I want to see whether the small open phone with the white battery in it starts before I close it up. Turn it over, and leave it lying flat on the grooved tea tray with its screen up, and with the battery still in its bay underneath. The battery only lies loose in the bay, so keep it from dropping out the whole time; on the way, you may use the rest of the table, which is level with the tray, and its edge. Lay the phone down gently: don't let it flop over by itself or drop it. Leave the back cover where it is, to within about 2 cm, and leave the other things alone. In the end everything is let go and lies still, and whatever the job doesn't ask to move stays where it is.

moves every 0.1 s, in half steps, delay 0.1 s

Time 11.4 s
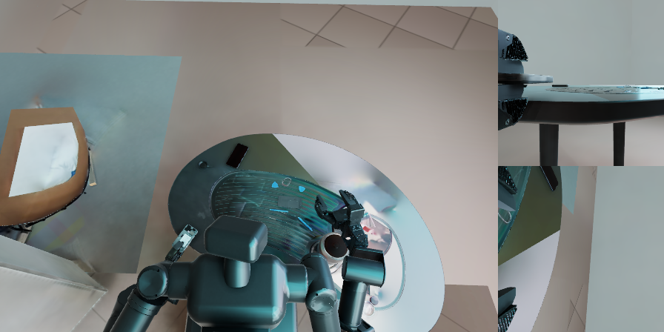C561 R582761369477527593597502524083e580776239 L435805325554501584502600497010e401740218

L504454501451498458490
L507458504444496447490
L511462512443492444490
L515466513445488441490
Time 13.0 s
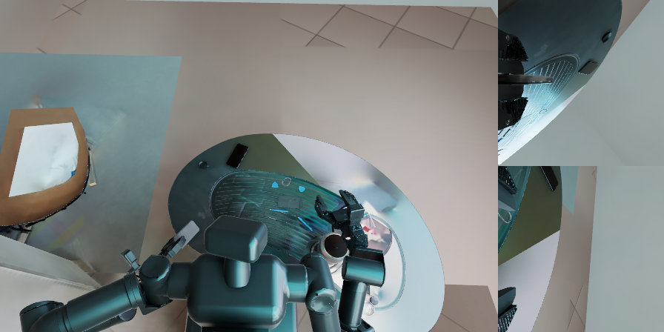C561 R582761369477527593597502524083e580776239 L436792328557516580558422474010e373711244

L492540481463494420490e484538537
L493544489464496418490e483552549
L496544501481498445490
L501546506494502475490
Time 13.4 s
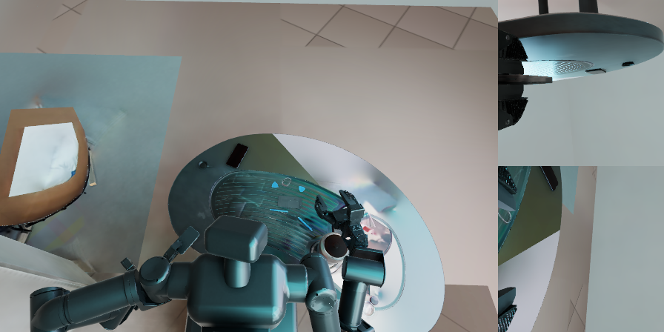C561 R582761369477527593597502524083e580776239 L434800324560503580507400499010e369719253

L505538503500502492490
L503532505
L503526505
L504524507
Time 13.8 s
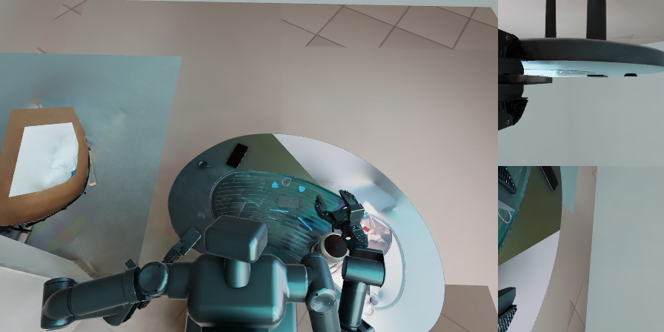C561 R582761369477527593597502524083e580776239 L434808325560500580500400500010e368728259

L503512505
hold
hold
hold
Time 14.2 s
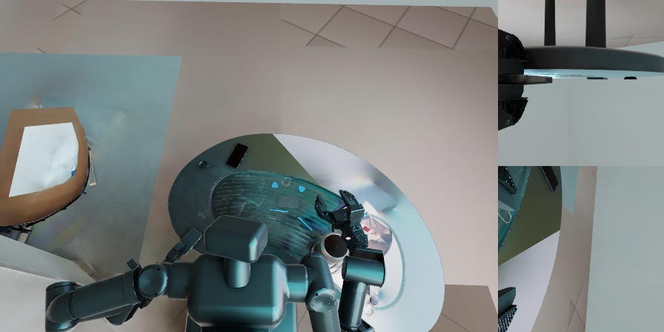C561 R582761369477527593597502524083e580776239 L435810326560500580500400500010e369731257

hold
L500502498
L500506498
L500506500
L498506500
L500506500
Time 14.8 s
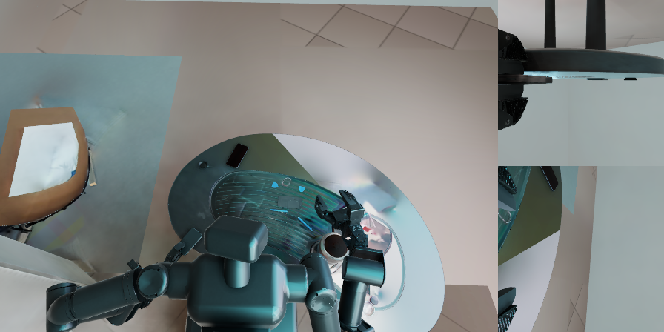C561 R582761369477527593597502524083e580776239 L435811326560500580500400500010e370732256

L500506500
L500506500
L500506500
L500506500
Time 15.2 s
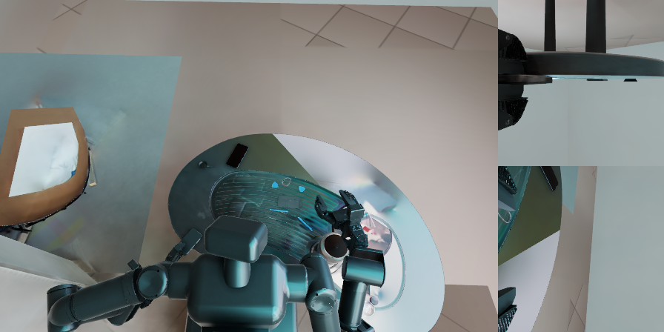C561 R582761369477527593597502524083e580776239 L435812326560500580500400500010e370733255

L498508500
L498510500
L500500500
L500500500500500500490
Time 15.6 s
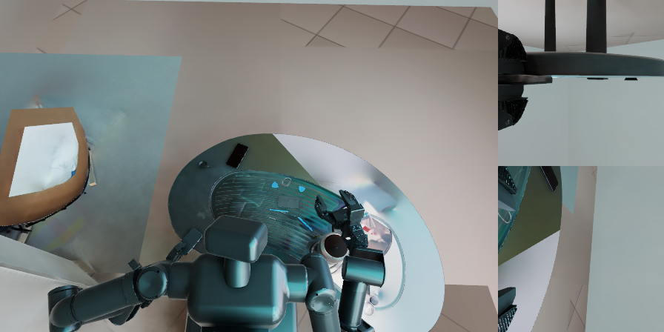C561 R582761369477527593597502524083e580776239 L435812326560498580499400499010e371734255

hold
hold
hold
hold
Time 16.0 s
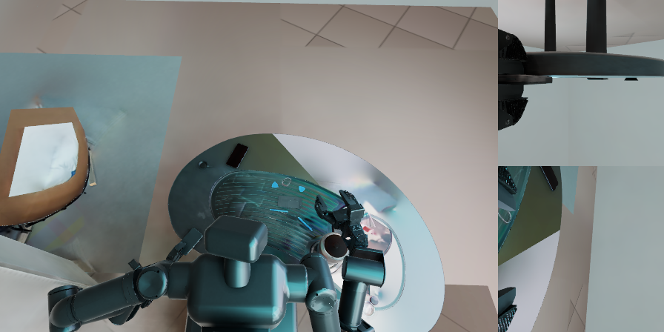C561 R582761369477527593597502524083e580776239 L435812326561498580499400499010e371734255

L500500500500500500516
L500500500500500500516
L491500490498500500514
L483502479499500502506
L470500460
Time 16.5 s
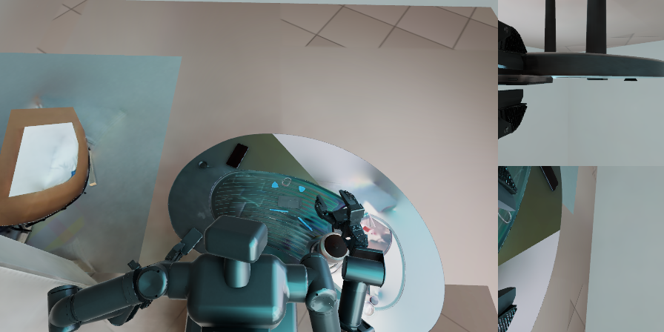C561 R582761369477527593597502524083e580776239 L434812325560499580499400499024e370732255

L461500448
L467504454491500512500
L478504468485500522500
L492500475494506545500
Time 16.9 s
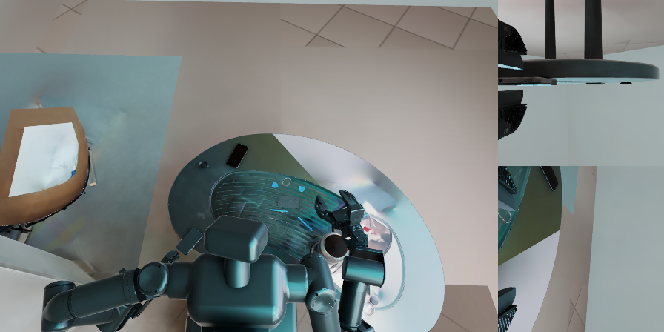C561 R582761369477527593597502524083e580776239 L427812317560505580506400502025e369726257

L494502475504512567500
L495498479507516574500e513428443
L490494486510518576500e518428438
L493492496510524576500
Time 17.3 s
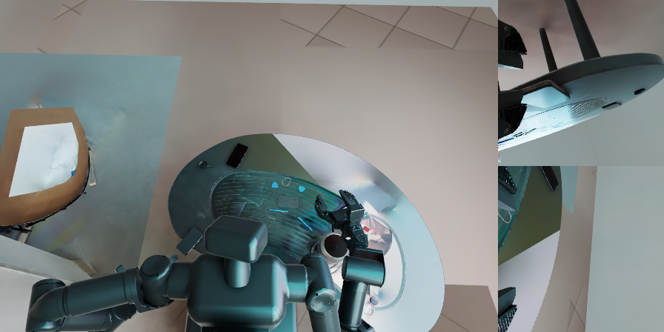C561 R582761369477527593597502524083e580776239 L426813312558532575551414498025e368713255

L498492499509528572500
L502494501506536570500
L507496503504540571500
L507494511504546569500e526432478
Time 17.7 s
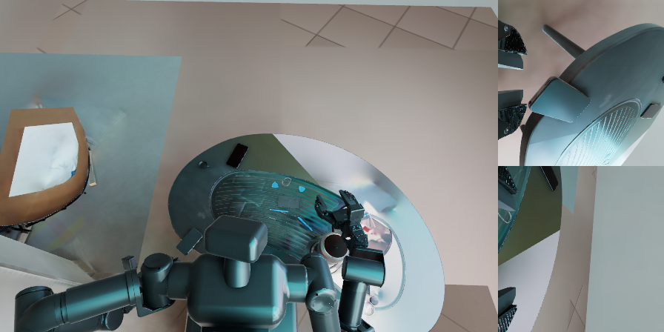C561 R582761369477527593597502524083e580776239 L426813312550558565585451479025e371700250

L509494512504550567500e525440484
L507490519512544551500
L512490518516538533500
L507498511513526522500
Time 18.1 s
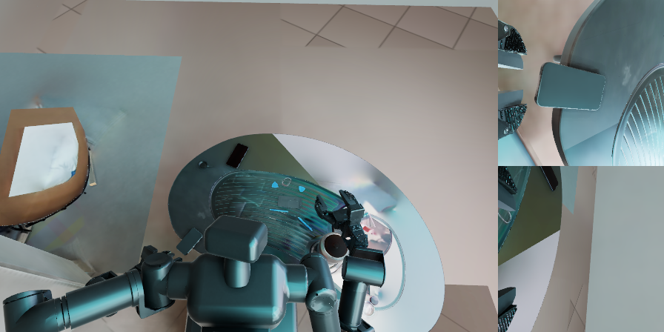C561 R582761369477527593597502524083e580776239 L428813313541574554586490449025e375691248

L508498508511520514500
L505498503505510505500
L502498501
L502500501
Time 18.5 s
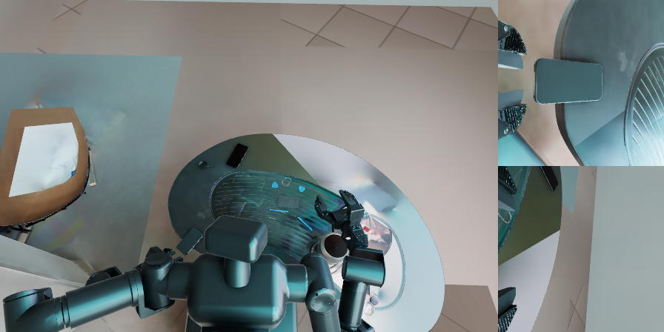C561 R582761369477527593597502524083e580776239 L428813314540574553580500440025e374691248

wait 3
L508498506500502500500
L513498511500504500500
L518498516
L519500520
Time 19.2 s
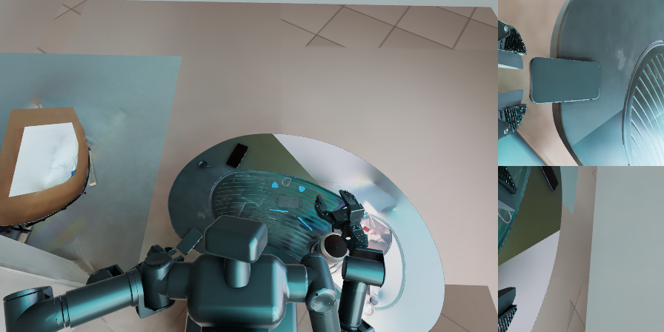C561 R582761369477527593597502524083e580776239 L430813316541574553579500439025e374692249

L521498528
L521496530
L524496531
L524496531
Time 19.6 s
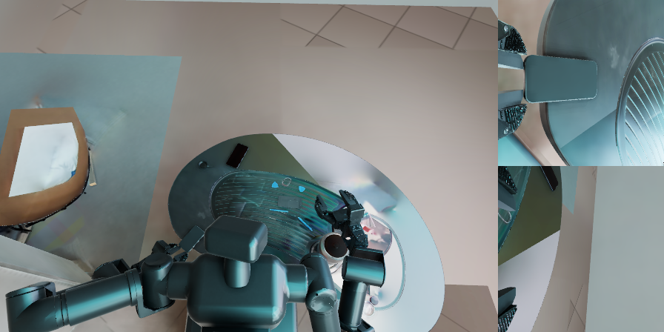C561 R582761369477527593597502524083e580776239 L434813320541575552579500439025e372695252

L521496526
L515496519
L506494509
L500490502
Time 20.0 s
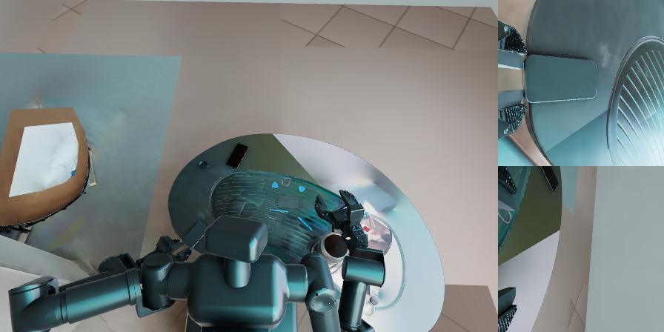C561 R582761369477527593597502524083e580776239 L437812324541574552579500438025e371697254

L499492502
L501492504
L506494507500502500500
L507498513500504500500
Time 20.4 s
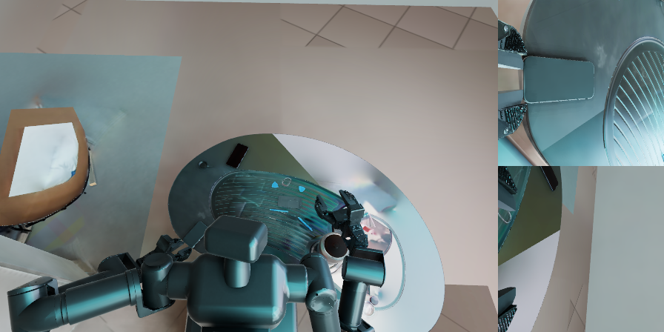C561 R582761369477527593597502524083e580776239 L437811325541574553579500438025e371697253

L511498520500510500500
L515498527500514500500
L517498535502514501500
L522498540502516501500
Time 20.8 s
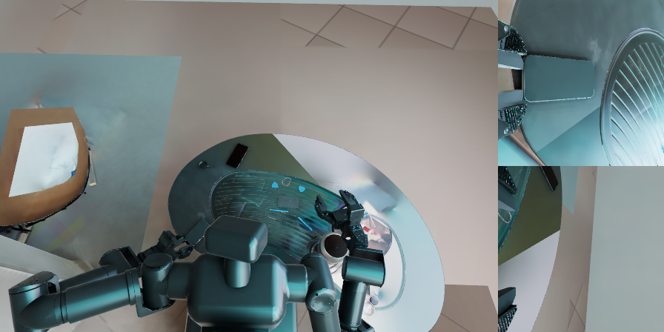C561 R582761369477527593597502524083e580776239 L439811328545575549574499433025e369699256

L529496545502516500500
L533496552502516500500
L539496550502514500500
L543496550502514500500
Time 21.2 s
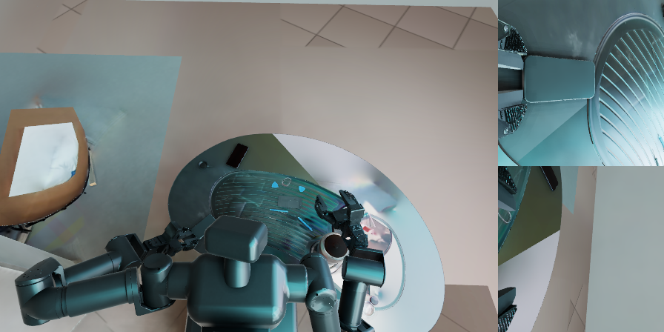C561 R582761369477527593597502524083e580776239 L445811336550575544567499426025e367706264

L545496549502512500500
L545496549502510500500
L546496547502508500500
L546496547502508501500
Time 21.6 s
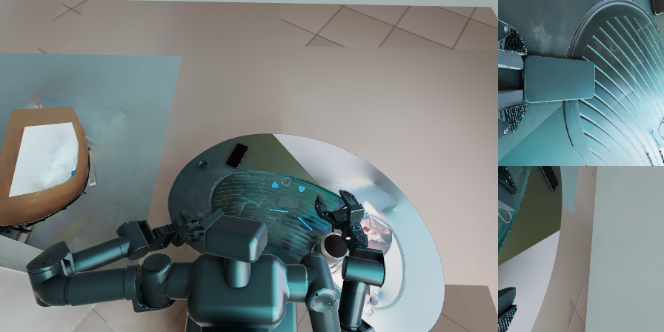C561 R582761369477527593597502524083e580776239 L454811345553575540561499421025e365715275

L547496544502508501500
L549494544504508499500
L549496542502506500500
L549498542502504500500
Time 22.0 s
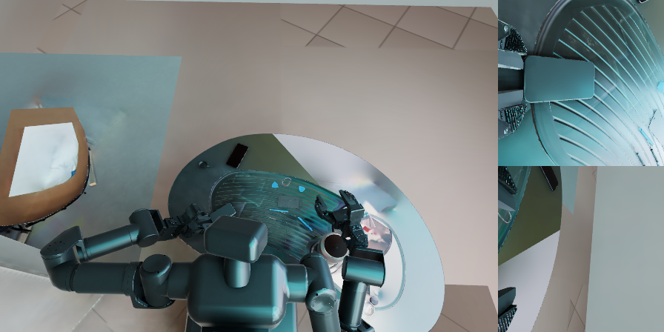C561 R582761369477527593597502524083e580776239 L463811352555575537557499418025e366722288

L544496537502504500500
L538496530
L526496523502504501500
L519496518
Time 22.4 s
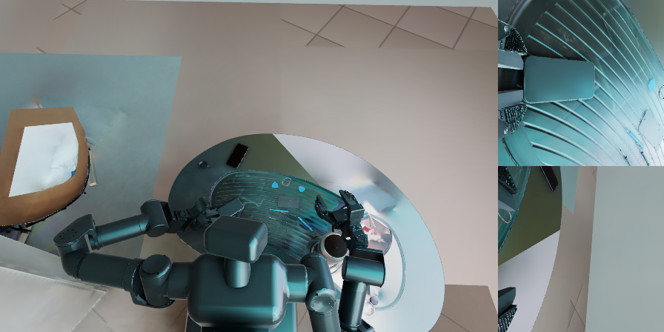C561 R582761369477527593597502524083e580776239 L471811358556574536555499416025e369727298

L509498510
L503498505
hold
hold
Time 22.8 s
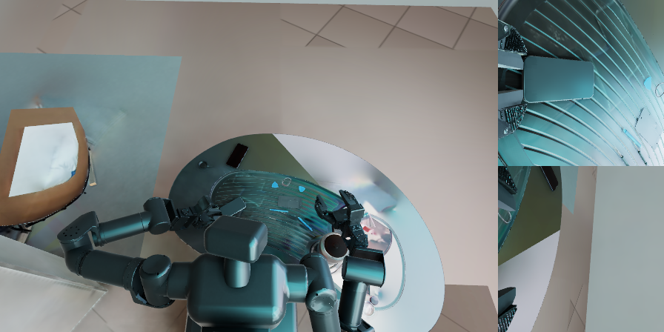C561 R582761369477527593597502524083e580776239 L473811360556574536554500416025e370728300

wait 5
L490490494500500500540
L481482488500500500540
L466456477500500500540
L456434471500500500531
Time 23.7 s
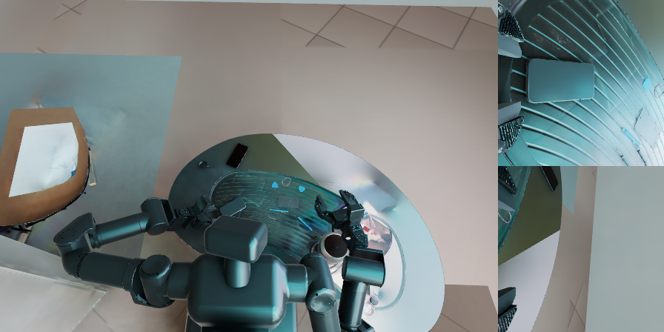C561 R582761369477527593597502524083e580776239 L471808358556574536554500416057e369726297

L462424478500500500519
L470426485500498500511
L482442492
L486460495
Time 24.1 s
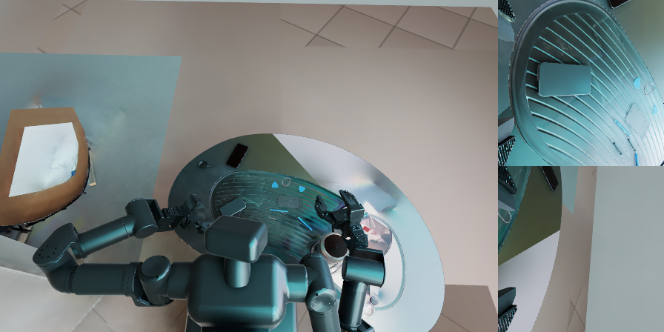C561 R582761369477527593597502524083e580776239 L464795354556575536554499416082e365718286

L493480496
L498492499
hold
hold
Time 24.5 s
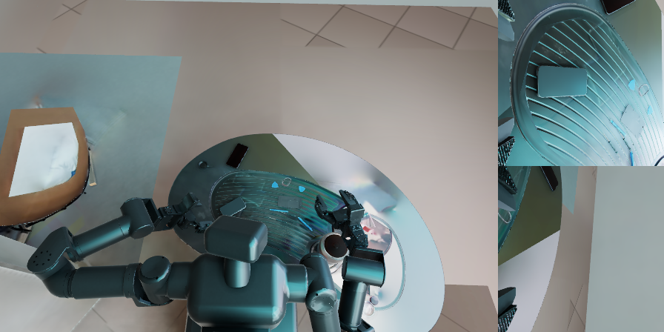C561 R582761369477527593597502524083e580776239 L463791354556575536554500416082e365716283

hold
hold
hold
hold
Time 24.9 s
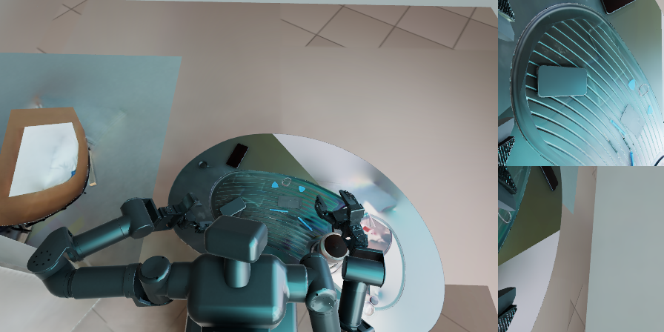C561 R582761369477527593597502524083e580776239 L463791354556575536554500416082e365716283

hold
hold
hold
hold
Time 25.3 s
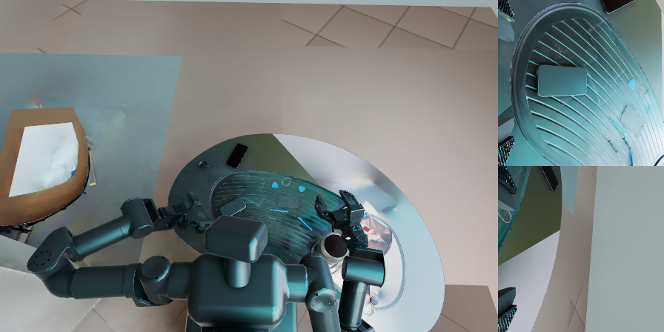C561 R582761369477527593597502524083e580776239 L463791354556575536554500416082e365716283

hold
hold
hold
hold
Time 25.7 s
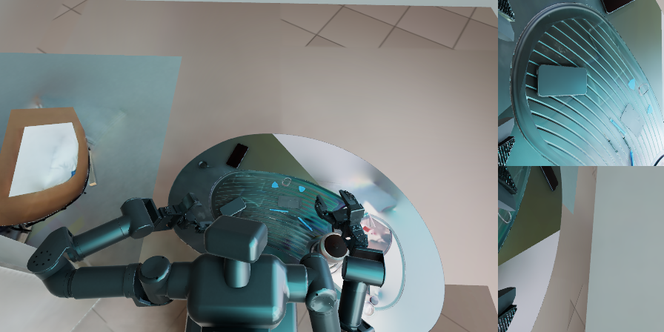C561 R582761369477527593597502524083e580776239 L463791354556575536554500416082e365716283

done
